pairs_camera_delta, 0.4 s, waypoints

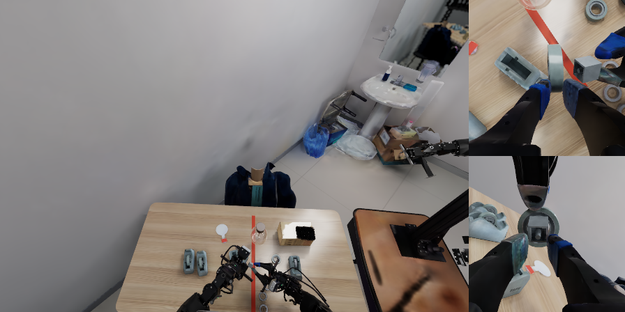R 90 513 1042, -89 -45 10, 45 -89 1, 17. L 40 493 1034, 37 20 91, 80 44 -42, 12. Camera 1278, -1 -69 -73

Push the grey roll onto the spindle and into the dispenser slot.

R: position x=-12 y=-3 z=+11 rotation rx=-0.1 ry=+0.3 rz=-0.1 grip=-14 | L: position x=+0 y=+0 z=+0 rotation rx=+0.0 ry=-0.1 rz=+0.0 grip=-12
